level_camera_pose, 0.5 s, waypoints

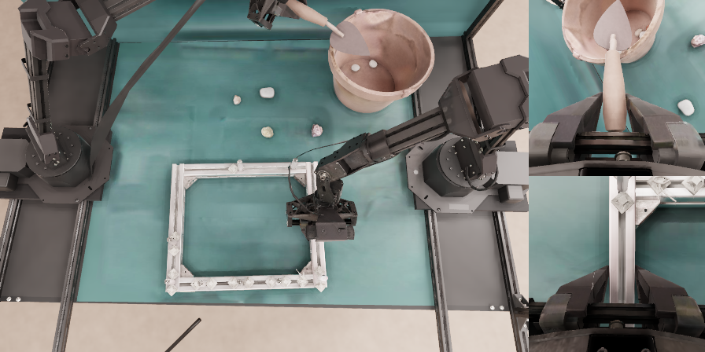R 135 873 133, 1 85 -52, -100 0 -2, 30. L 84 645 586, 67 74 1, -46 43 -78, 26. Camera 895, 1 95 31, 100 -1 0
R534718283501585448400500498030 L521661397567574501454543422026

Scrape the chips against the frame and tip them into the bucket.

R534718283501585448400500498000 L488666390567574496471522407016
